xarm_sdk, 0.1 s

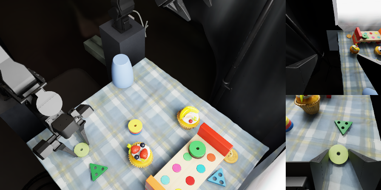R 348 -189 16, 66 12 -74, 18 -98 0, 39. L 354 252 269, 75 1 -66, 1 -100 -1, 86. Camera 673 -241 673, -42 39 -82, 67 74 0
right.set_servo_cartesian([347.8, -188.9, 15.7, 179.8, -41.9, 10.6])
right.set_gripper_position(384)
left.set_servo_cartesian([354.3, 252.1, 269.4, -179.5, -48.7, 0.0])
left.set_gripper_position(849)

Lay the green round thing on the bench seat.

right.set_servo_cartesian([347.3, -188.9, 22.2, 179.8, -41.9, 10.6])
right.set_gripper_position(322)
left.set_servo_cartesian([354.4, 252.2, 269.5, -179.4, -48.8, 0.0])
left.set_gripper_position(850)
